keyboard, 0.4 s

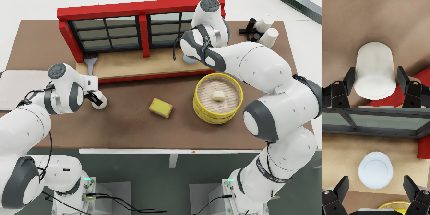R 147 971 764, -6 97 23, 99 2 16, 88. L -332 1076 548, 13 98 17, -75 -2 66, 70. Camera 1135, -1 91 42, 100 1 0

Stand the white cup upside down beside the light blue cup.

R> d83 r31 s33 i1 e2 L> r5 x49
